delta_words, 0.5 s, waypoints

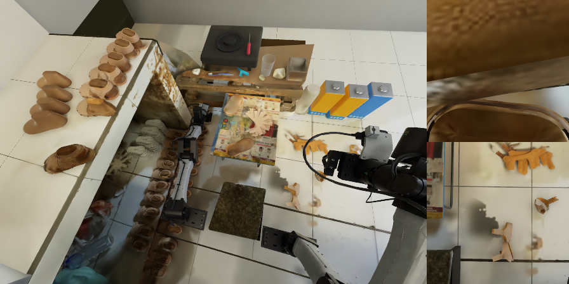R 326 480 114, 10 89 45, 97 0 -22, 98. L -170 997 650, 16 55 82, 96 13 -27, 77. Camera 1036, -10 92 37, 99 11 0

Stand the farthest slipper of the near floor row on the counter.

R tipaway 0 open 1 L right 9 up 25 near 7 tipnear 3 ccw 5 tipleft 1 close 40
